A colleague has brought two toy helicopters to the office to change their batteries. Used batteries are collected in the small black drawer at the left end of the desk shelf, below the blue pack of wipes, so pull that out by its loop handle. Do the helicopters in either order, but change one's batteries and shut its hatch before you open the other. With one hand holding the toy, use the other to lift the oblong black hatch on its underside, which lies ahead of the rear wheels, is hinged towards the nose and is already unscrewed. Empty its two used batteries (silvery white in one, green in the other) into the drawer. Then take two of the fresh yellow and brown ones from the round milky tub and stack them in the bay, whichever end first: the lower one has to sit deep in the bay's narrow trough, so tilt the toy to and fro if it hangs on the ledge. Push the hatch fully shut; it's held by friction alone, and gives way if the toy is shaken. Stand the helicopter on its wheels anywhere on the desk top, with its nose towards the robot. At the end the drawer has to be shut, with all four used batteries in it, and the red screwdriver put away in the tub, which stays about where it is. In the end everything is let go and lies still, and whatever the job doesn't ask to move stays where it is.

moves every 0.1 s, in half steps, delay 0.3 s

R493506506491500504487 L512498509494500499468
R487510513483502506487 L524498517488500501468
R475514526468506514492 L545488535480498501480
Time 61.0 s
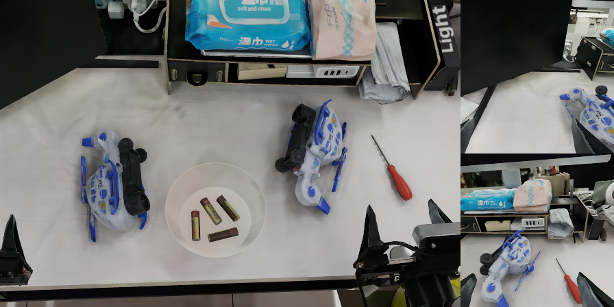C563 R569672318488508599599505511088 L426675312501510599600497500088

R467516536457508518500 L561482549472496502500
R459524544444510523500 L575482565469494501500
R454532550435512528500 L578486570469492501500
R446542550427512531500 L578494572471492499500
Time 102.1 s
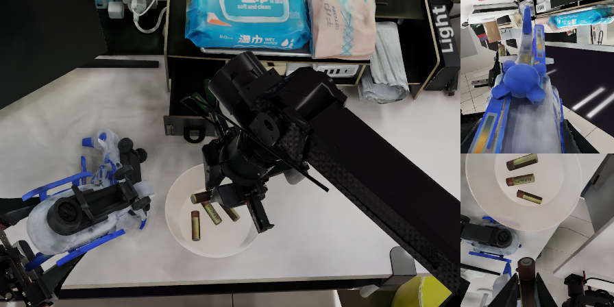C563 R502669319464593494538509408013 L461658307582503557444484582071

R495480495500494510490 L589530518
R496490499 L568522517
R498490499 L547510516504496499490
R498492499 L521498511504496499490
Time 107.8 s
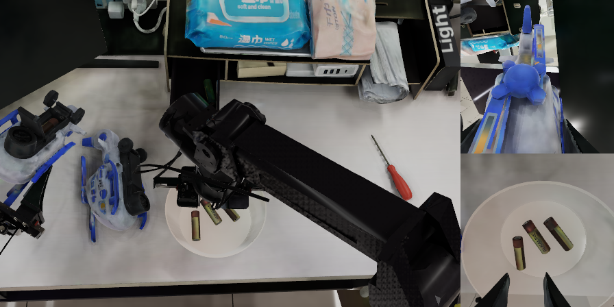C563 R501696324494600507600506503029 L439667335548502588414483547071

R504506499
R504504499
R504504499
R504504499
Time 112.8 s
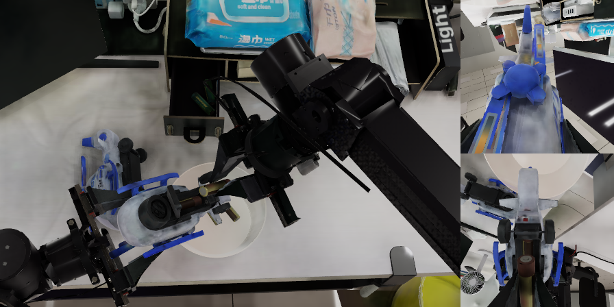C563 R502656316446583491545520413013 L486667311589502546455484588071

R502496500
R502496500
R500496500
R500496500
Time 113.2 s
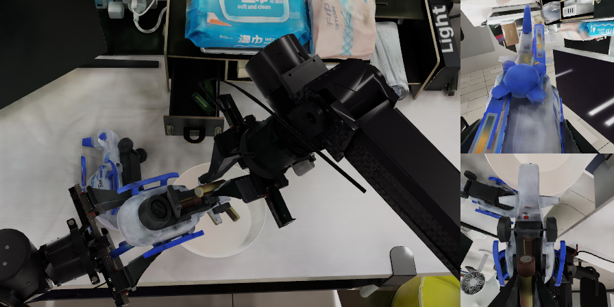C563 R501656316446583491544519413013 L486667311589502546455484588071

hold
hold
hold
hold
hold
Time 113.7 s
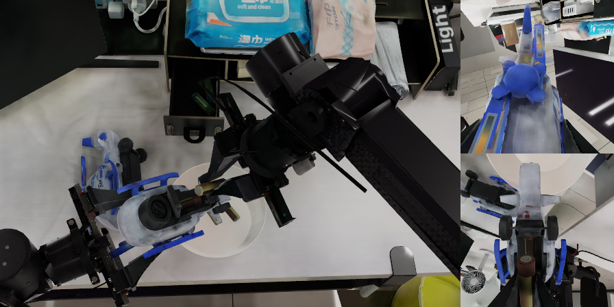C563 R501655316445583491544520413013 L486667311589502546455483588071

R494506499
R487512499
R477524499
R469534501500502500490
R472532502
R478524503
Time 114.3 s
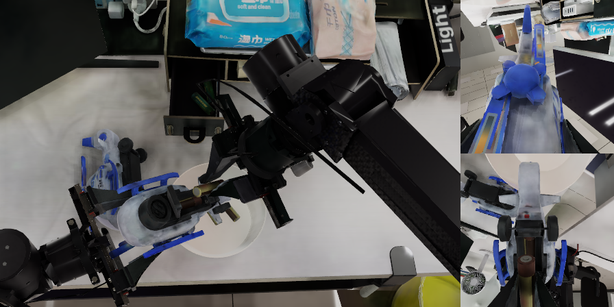C563 R500656316446583491544519412013 L486667311589502546455483588071

R486518503503502497490
R490518502503502493490
R497514503503502493490
R501510504503502495490
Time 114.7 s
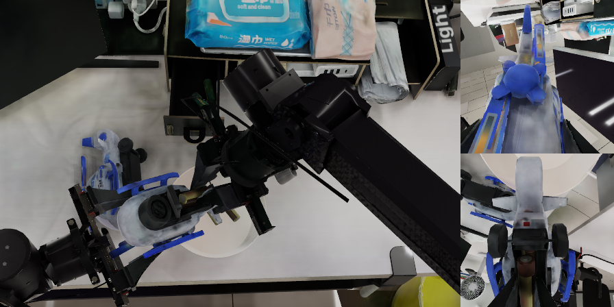C563 R496661316446584491543519412013 L486667311589502546455483588071

R501504504
R501504504
R503504503501500498514
R503504503501500498506
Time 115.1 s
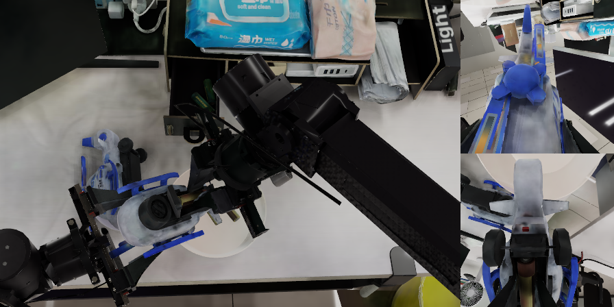C563 R495663316448585492543518412014 L486667312589502546455483588071

R502504501
hold
hold
hold
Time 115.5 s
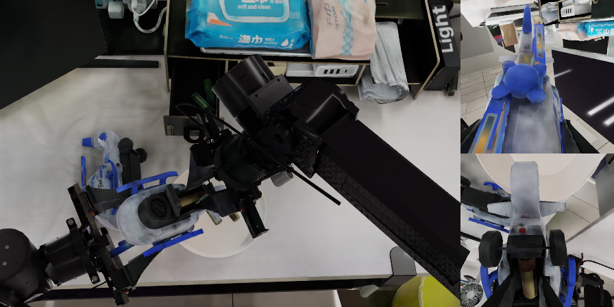C563 R496664316449586493543518412021 L486667312589502546455483588071

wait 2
R506486499497498507500
R516470496495496514500
R527438492490494521491
R535412484488492527491
R525404476486490528494 L499500502
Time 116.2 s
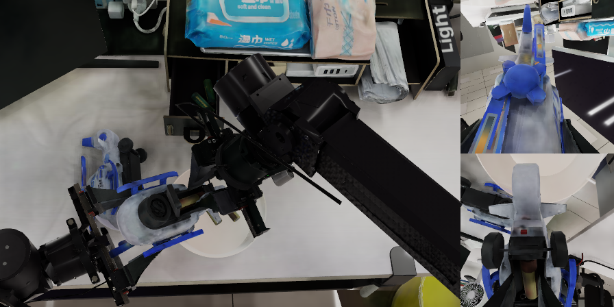C563 R496664316449586493543518412019 L486667312589502546455483588071

R514406472486490526500
R478424458489492521500
R449442450490494517500
R432462448492496510500
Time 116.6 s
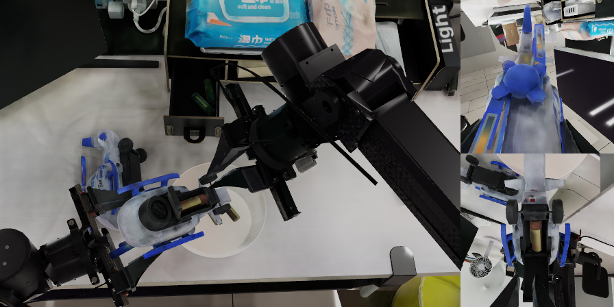C563 R501648316436576487542520411011 L486667311589502545456483588071

R430468457496498507500
R445502474499502496500
R459530491505506486500
R488544509506508482500
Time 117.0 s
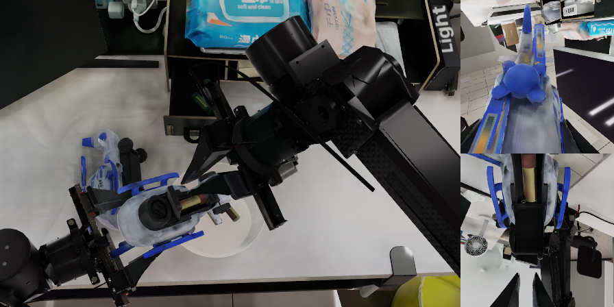C563 R492639308431569481544520413011 L486667311589502545456483588071

R510542518507506484500
R537534526506504488500
R550526531504502493500
R559526533504502493500
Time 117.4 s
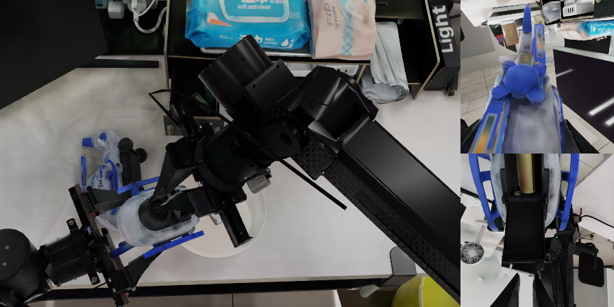C563 R486644306436575484544519412011 L486667311589502545456483588071

R558526528505500495500
R547536524505498495500
R536544522505498495500
R519550518505498495500
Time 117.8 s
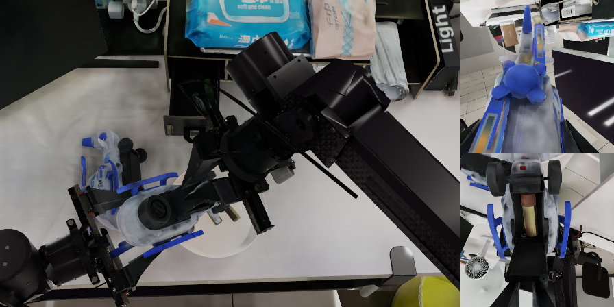C563 R495650312439579487542518411011 L486667312589503546455483588071

R508550515505498495500
R496536507505498497500
R488526503
R487516499
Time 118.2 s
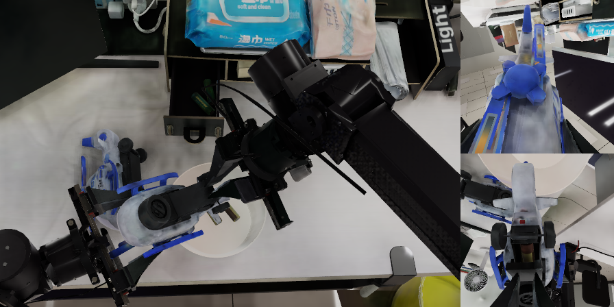C563 R501659316443581488543518411010 L486667312589503546455483588071

R489510498
R493506497
R495504497 L500496500
R495502495 L500496498
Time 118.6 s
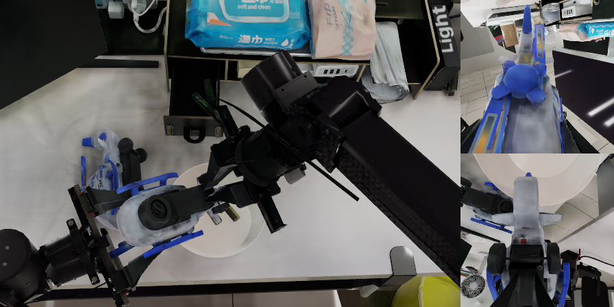C563 R500664317444582490544519412010 L486668312589503546455484588071

R495502495 L501494498
R497502495 L501494498
R497502495 L501496498
R497502495 L501496498
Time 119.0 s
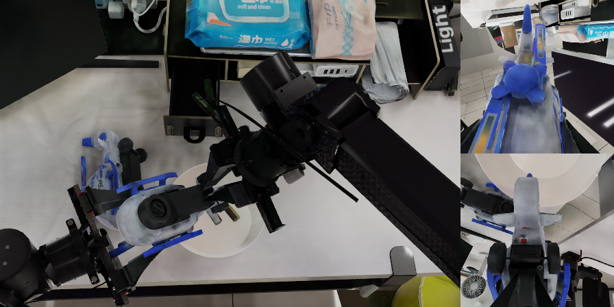C563 R500664318444582491543520412010 L486668312588503547455484588071

R497500495 L502496500
R497500497 L502496500
R497500497 L500496500
R497498497
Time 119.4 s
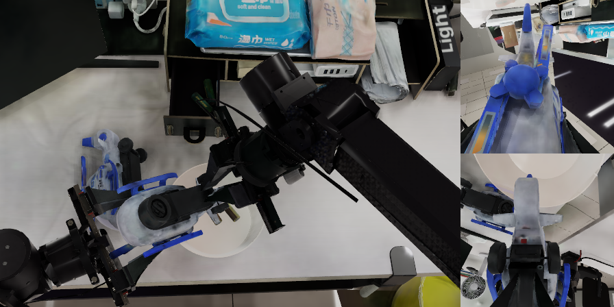C563 R500664317444582491543520412010 L486668312589503546455484588071

hold
L499504502
L499504502
L499504502
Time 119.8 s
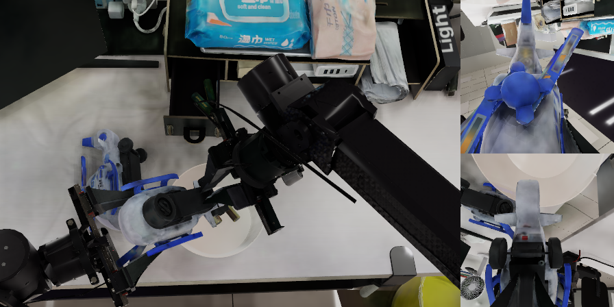C563 R499665317444582490544519412010 L486667311589502545456483588071

R506490501 L493500506506492509490
R513482503499500502500 L487496507511486514490
R528468506497500505500 L476492512523478528490
R541458507497500505500 L467492516529470538490
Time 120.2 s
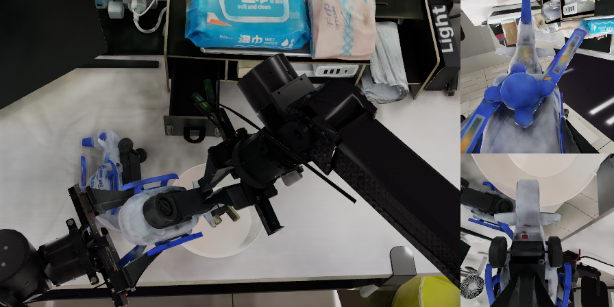C563 R499664317443582489544519412010 L486666311589502545456482588070

R536464506499498504500 L461498517532468548490
R527474502 L459506516531468552490
R516488500 L459510516528470557490
R511494502 L459510516526472558490
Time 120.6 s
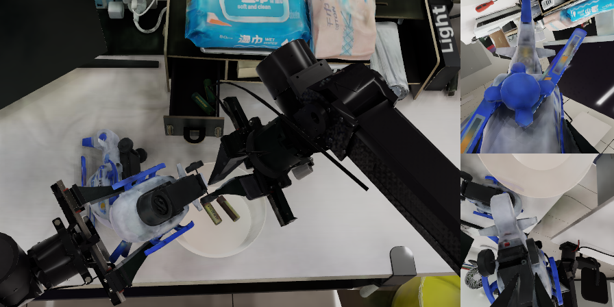C563 R503659318440579487543518411010 L482660312583504556450460577070

R509498502 L454512515524474560490
R507498503 L452514515522476560490
R507500503 L450518516521478563490
R507500503 L448518514519478565490
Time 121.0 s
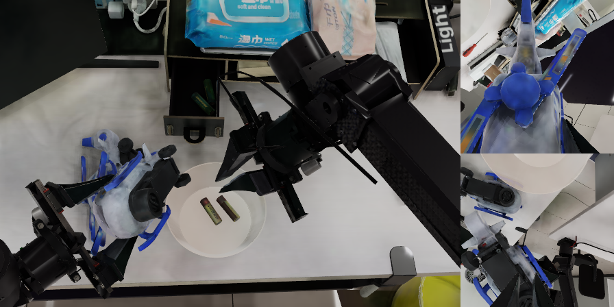C563 R504656317439578486544518412010 L477658313571513569454434560070

R507500504 L446522515518480568490
R507500503 L444524515516482568490
R505500503 L444528517512484569490
L442528518508486568490
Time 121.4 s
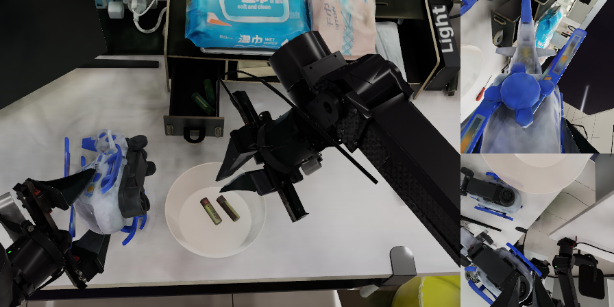C563 R505656317439578486544518412010 L469658316553525581479411541070

L441532518506488568490
L438536517504488571490
L436542517502490571490
L432542518500492572490
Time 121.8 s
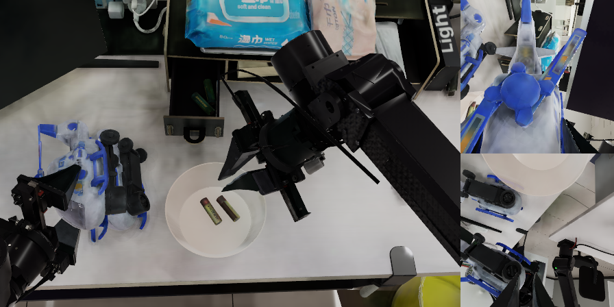C563 R505656318440579486544519412010 L462660318537533587508406532070

L430544518496492573490
L430550518493494574490
L429554521490494572490
L427556521488496573490
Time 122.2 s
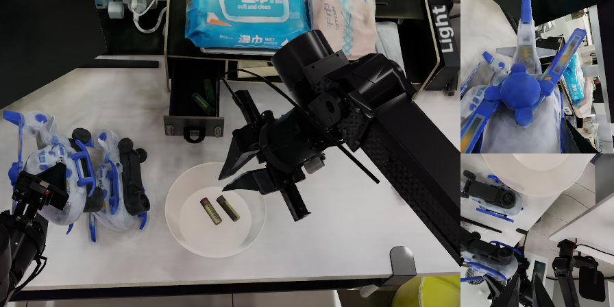C563 R505656318440579487544519412010 L452666322517541590547417529070

L427560521486498573490
L425562522484498574490
L427564521481498570490
L427564521481498566490
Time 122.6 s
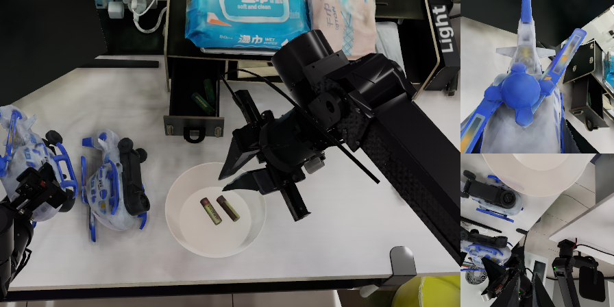C563 R505656318440579487544519412010 L441674326498548588576444532070

L442566514483498551490
L456566506488498538490
L473552498493498522490
L480540494496496511490
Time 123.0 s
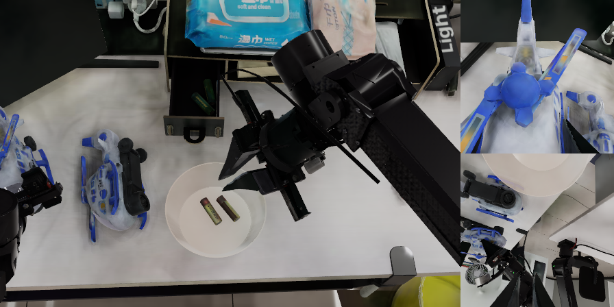C563 R505656318440579487544519412010 L430686331480552583592479534070

L484522493497494507490
L486514493497494507490
L486510491497494507490
L485512489495494505490
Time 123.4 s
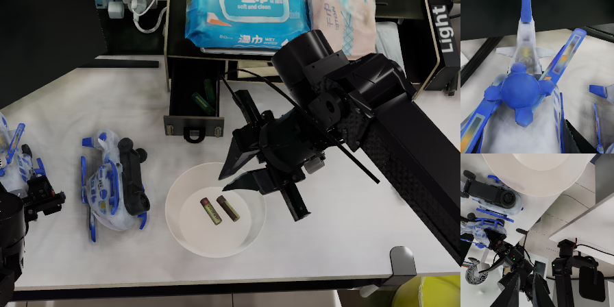C563 R505656318440579487544519412010 L427694332477552582594490533070

L485514489493494506490
L485514489493494506490
L488512491495494505490
L492508494497496503490
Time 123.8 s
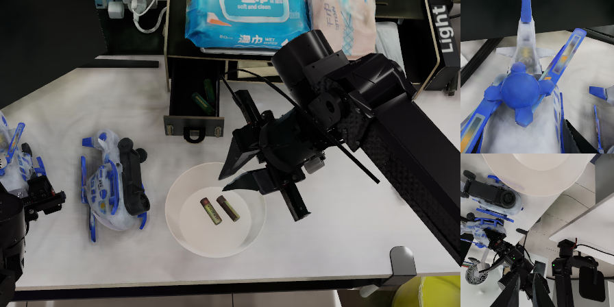C563 R505656318440579487544519412010 L427694333476551583594489533070

L495504497
hold
hold
hold
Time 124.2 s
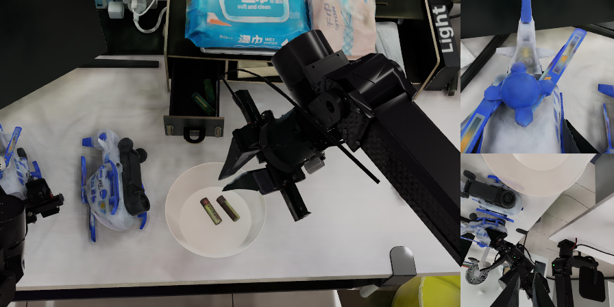C563 R505656318440579487544519412010 L426695332473552581593492535070

hold
L500502498498500500490
L500506498494500501490
L500510500490498502490
L500510502490498502490
L500510500494498501490
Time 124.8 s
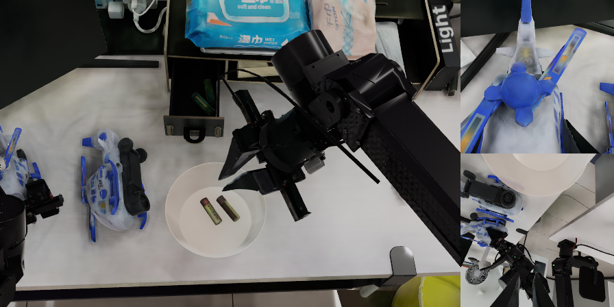C563 R505656318440579487544519412010 L426696331473552581593493536070

L500510500
L502508500
L502508501
L502510500
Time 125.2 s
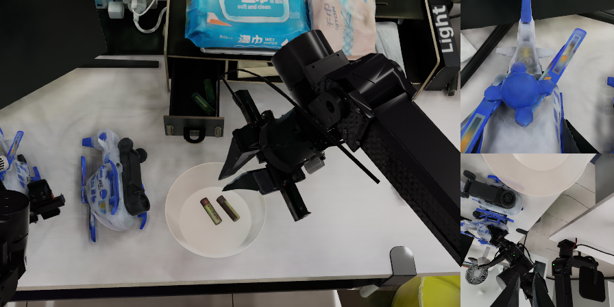C563 R505656318440579487544519412010 L425698331472557577593496537070

L501514498
L500500500500500500490
L500500500
hold
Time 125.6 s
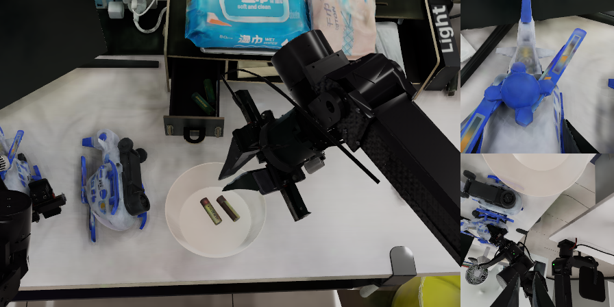C563 R505656318440579487544519412010 L425699332471555578593496538070

hold
hold
L501502498500500500518
L501504498500500500518
